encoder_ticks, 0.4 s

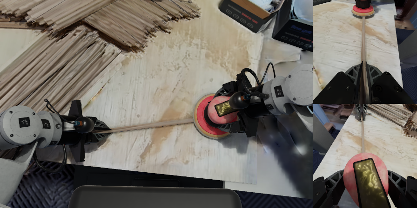R joints -96 -30 71 -113 3 11 70, 257 -147 50, -8 60 -79, 99 13 0, 64. L joints 124 -55 -92 -121 15 14 -68, 210 126 11, 10 -64 -76, -99 -16 0, 11. Camera 110 -3 815, 21 1 -98, 3 -100 0
958,1709,2861,760,2082,2171,2839,64,3460,1421,997,676,2222,2205,1269,11

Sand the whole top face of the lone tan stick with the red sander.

989,1678,2822,748,2054,2190,2854,23,3460,1421,997,676,2222,2205,1269,0
